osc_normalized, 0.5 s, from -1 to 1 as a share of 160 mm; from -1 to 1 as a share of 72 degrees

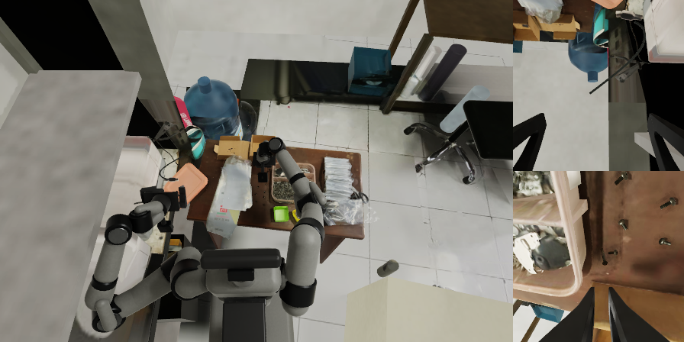R 548 -93 56, 18 -24 -95, 11 97 -23, 12. L 277 252 379, 79 1 -62, -1 100 0, 89. Camera -145 -37 1281, 47 0 -88, -1 -100 0

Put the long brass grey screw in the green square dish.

[-0.003, 0.000, -0.013, -0.003, 0.005, -0.006, 0.74, 0.000, 0.000, 0.000, 0.000, 0.000, 0.000, -0.99]
